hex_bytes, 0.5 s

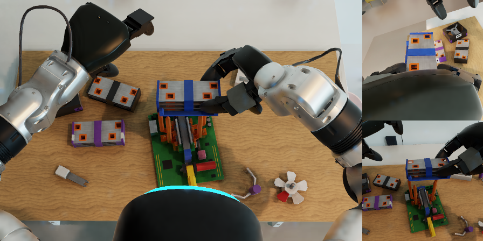R 35 647 313, -86 48 -15, 1 33 95, 43, tips -31 58 136, -32 108 128, -56 40 57. L -83 637 384, 33 89 32, 65 -46 61, 69, tips 9 43 133, 9 124 137, 43 42 57. Camera 859, -1 92 38, 100 1 0

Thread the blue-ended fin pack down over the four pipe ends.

800800800800800800FFF80080080080080080080080080087C7BC8186DE7B68D8359800800800800800800800800800
